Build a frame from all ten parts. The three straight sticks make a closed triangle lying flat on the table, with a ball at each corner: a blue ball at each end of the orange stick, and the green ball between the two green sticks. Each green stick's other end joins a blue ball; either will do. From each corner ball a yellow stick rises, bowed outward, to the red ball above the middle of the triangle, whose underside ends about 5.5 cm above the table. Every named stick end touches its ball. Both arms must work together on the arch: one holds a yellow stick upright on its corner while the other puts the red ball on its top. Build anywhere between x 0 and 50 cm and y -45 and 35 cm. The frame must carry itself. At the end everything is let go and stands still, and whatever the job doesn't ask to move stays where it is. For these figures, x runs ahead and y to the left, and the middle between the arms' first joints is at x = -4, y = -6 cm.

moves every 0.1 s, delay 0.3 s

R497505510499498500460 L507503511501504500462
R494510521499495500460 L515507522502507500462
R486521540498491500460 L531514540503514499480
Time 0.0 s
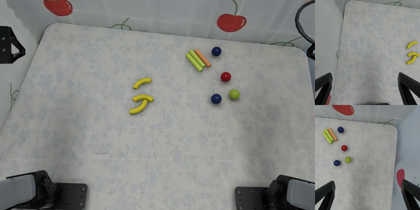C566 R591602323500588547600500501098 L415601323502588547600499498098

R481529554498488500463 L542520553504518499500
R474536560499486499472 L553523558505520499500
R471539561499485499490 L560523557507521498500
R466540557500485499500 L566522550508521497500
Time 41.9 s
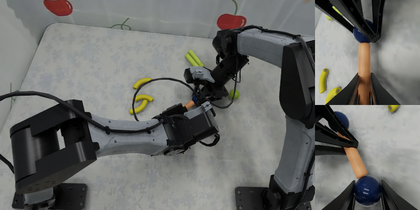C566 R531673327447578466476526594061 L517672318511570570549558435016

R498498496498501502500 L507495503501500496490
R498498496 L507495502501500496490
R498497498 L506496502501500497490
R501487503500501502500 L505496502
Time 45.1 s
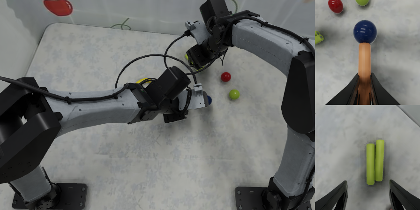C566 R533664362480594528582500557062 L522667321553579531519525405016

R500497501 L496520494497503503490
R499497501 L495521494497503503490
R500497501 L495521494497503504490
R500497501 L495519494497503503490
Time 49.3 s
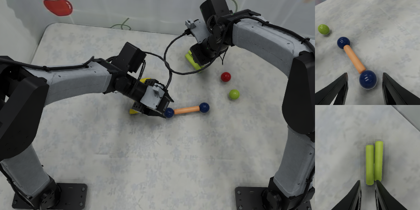C566 R533663362480594529582500557023 L508663316577560478456524414052

L500498495497502499500
L501499497
hold
hold
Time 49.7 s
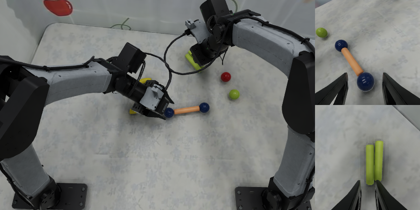C566 R533663362480594529582500557023 L508663314577559475454523414052

hold
hold
hold
R497510504 L499507505500497500500
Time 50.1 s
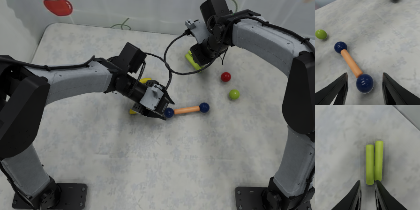C566 R533663362480594529582500557023 L508663314577558474454523414052

R495520508500501500500 L499514511500494500500
R494529510 L499522511500492501500
R494538510 L499527510499492501500
R497541507 L501527506499494501500
R499538505 L503525506501495501500
R499531505 L502520504501496502500
R499526506 L502517501501497502500
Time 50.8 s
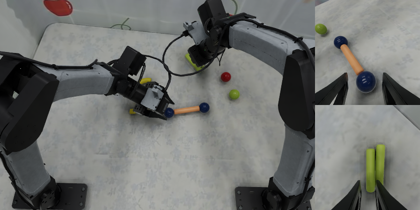C566 R532669363480594529582500557023 L509669316579557477458522412052

R499521505 L500513501501497502500
R499518504 L499510500501497502500
R499516503 L498509499501497503500
R500516503 L498508499500497503500
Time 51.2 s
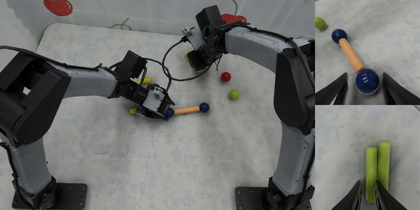C566 R532674364480593530582500557023 L510673318580556478460523412052

R500517502498502499500 L498508499500498503500
R500514501 L498508498500498503500
R500511499 L498507498500498503500
R500501501 L498505499
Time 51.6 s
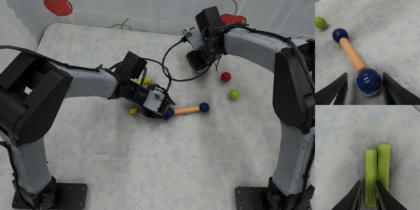C566 R531675365480593531582499557023 L510673318580556479460524411052

L499502501
hold
hold
hold
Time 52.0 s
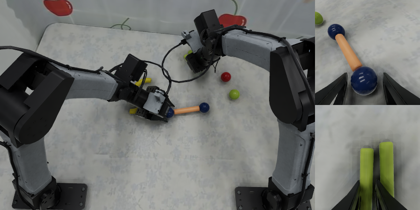C566 R531678364480594529583500556023 L509675317579558480461522411052

hold
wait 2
R500500500500500500478 L500499500500500500460
R500500500500500500478 L500499500500500500460
R500501500500500500485 L500499500500500500466
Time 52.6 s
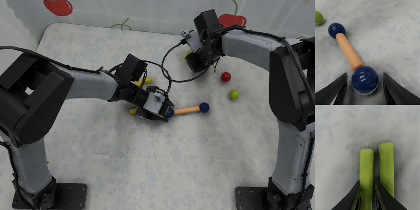C566 R531678364480594529583500556023 L509675317579558480461522411052

R501500500500500500485 L500499500500500500467
R500500500500500500485 L500499500500500500467
hold
hold
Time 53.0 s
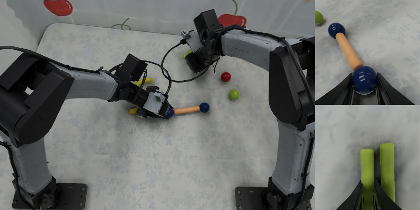C566 R531678364480594529583500556016 L509675317579558480461522411034

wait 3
R499472504503500502490 L500497500
R497443508507500503490 L500494500
R492426491505500507490 L500489501
R487413474505500510490 L499484502
R480419447501500515490 L496483508501498499490
R474436427496499519490 L493483514502497498490
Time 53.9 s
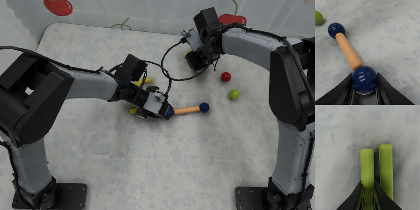C566 R531673365480593530583500556016 L509675317579559480461522411034

R474463412489498521490 L495487516503497498490
R476478410486498522490 L497491514503498498490
R480490410485498522490 L502493507503500498490
R482496412485498523490 L505494502503502498490
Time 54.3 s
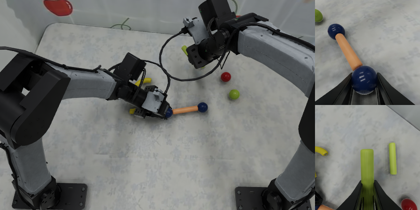C566 R524652347467589530582511556016 L507674318578559481463519409034

R485504415486498523490 L505494502503502498490
R487510419486499523490 L505494502503502498490
R489516433487499519490 L504494504503501498490
R489519446488499517490 L504494503503501498490
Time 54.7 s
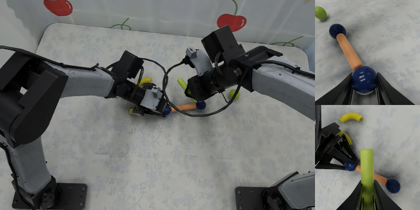C566 R522655317453587513577534553016 L507674319578559481464519409034

R485517475494499514490 L504494503503501498490
R483516495498500512490 L504494503503501498490
R481513510502500510490 L504494503503501498490
R483514513503499508490 L503495503503501498490
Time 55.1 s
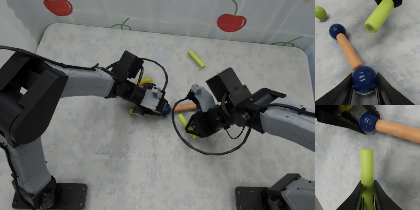C566 R522666296444583498573550546016 L507674319578559481464519409034

R489507511503500507490 L502495503503501498490
R494499511504501507490 L501496502
R496493507504501507490 L501497501
R497492504503500506490 L501497501
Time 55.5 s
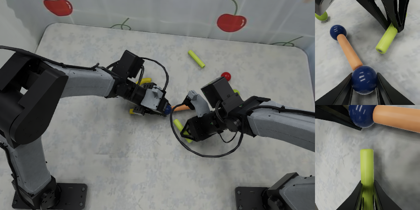C566 R519674299442581498572553544016 L507673319579559482463521409034

R498493501501500505490 L501497501
R498493500501499504490 L500498500
R498493500501499504490 L500498500
R498493500501499504490
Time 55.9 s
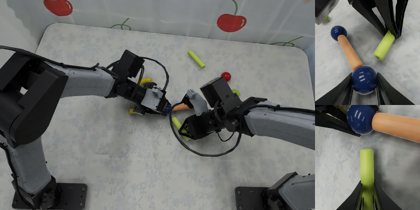C566 R518674301440580501572553545016 L508673320579559482463522410034

R499494500501499503490
R499495500
R499495500
R499496500
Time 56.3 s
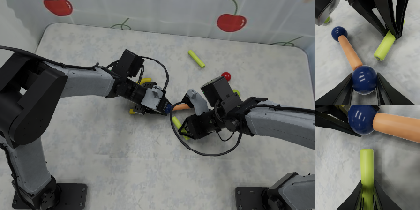C566 R518673301439579500571555545016 L508673320579559482463523410034

hold
hold
hold
hold
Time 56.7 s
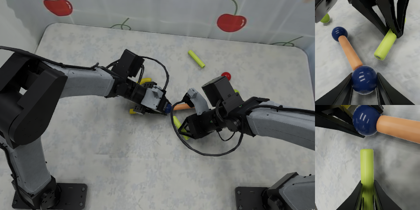C566 R517672301437578501570556545016 L508673320579559482463523410034

R501501500 L503500495499501500490
R502502501500501500490 L506500492499503500490
R502502501 L505500492
L504500494
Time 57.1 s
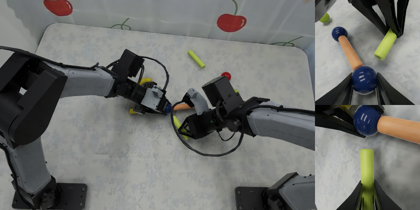C566 R517672301437578500569556546016 L508673320579559482463523410034

L501500497
hold
hold
hold
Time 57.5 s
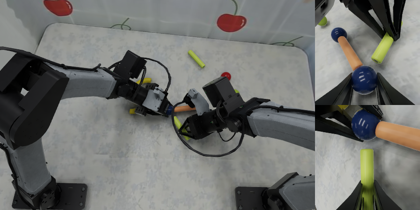C566 R518672301437578501570556546016 L509673318579558481461523411034

hold
hold
L503500496
L506500492500502500490
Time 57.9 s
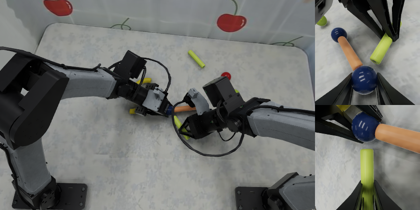C566 R518672301437578501569556546016 L509672318579558480461523411034

L506501493
L503501496
L502501497
L502501497
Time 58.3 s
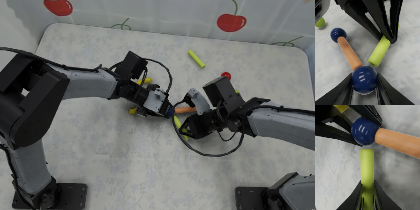C566 R518672301437578501570556546016 L510672317579558479460523411034

L502501497
L502501497
L502501497
L502501498
L501501498
R499499502
hold
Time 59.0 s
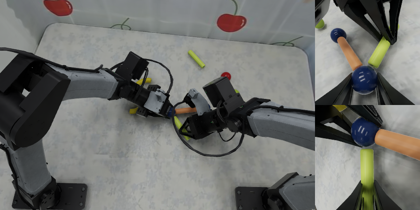C566 R518672301437578501570556545016 L510672317579558479459523412034

hold
L498501500
L498501500
L494501506499498501490
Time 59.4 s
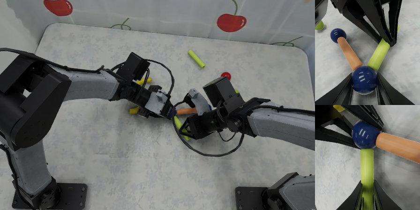C566 R518672301437578501570556545016 L511672316578558479459524412034

L489501512499496501490
L490500511499496500490
L491501509499497501490
L493502508499497501490
R501501498 L493503507500497502490
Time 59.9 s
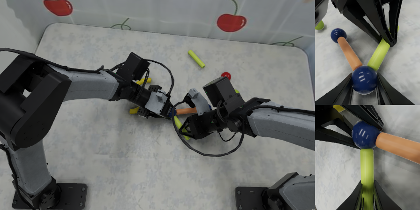C566 R518672301437578501570556545016 L511672316579558479459524412034

R501501498 L494503507500497502490
R501501498 L494503506500497502490
R502502498 L494503506500498502490
R502502497 L494503505
R502502497 L495503505
R503503496 L497503504
